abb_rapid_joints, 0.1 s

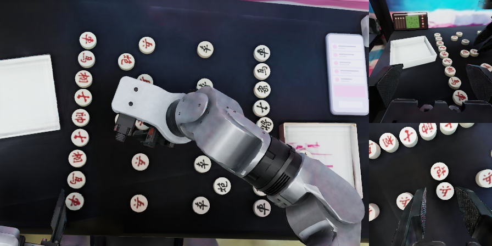R joints -58 -30 50 -3 28 66 34, 274 5 37, 10 47 -88, 96 -26 -3, 36. L joints 53 18 -9 -42 -7 -7 -1, 164 147 92, 95 -12 -29, -13 -99 -1, 82. Camera 142 9 701, 20 -10 -97, 4 -99 11
T_ROB_R: MoveAbsJ [-58.4,-29.6,50.0,-2.7,27.7,66.4,34.2], vmax, fine, tool0;
T_ROB_R: g_MoveTo 35.5;
T_ROB_L: MoveAbsJ [53.0,18.4,-8.7,-41.7,-7.2,-6.7,-1.3], vmax, fine, tool0;
T_ROB_L: g_MoveTo 82.2;

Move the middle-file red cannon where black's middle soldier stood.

T_ROB_R: MoveAbsJ [-59.8,-22.2,49.9,3.1,26.8,67.4,30.0], vmax, fine, tool0;
T_ROB_R: g_MoveTo 35.8;
